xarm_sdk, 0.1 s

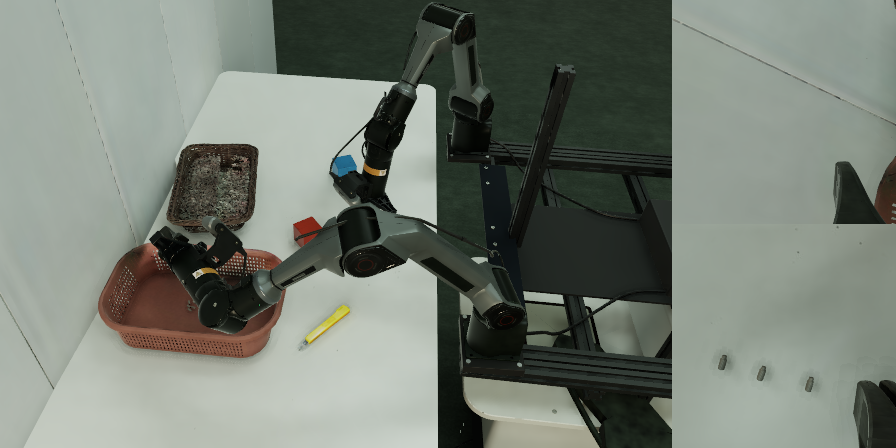R 235 -33 47, 12 10 -99, 60 -80 -1, 3. L 579 228 205, 63 -77 -9, -42 -24 -88, 30. Camera 215 966 968, 6 -73 -69, -100 -9 1
right.set_servo_cartesian([234.9, -32.8, 47.1, -179.5, -9.1, 36.9])
right.set_gripper_position(28)
left.set_servo_cartesian([579.2, 228.0, 205.4, -95.7, -28.4, -137.8])
left.set_gripper_position(252)

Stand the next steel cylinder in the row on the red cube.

right.set_servo_cartesian([252.1, -26.4, 71.0, -179.9, -21.7, 43.2])
right.set_gripper_position(7)
left.set_servo_cartesian([570.9, 222.6, 209.5, -93.4, -49.6, -134.9])
left.set_gripper_position(258)
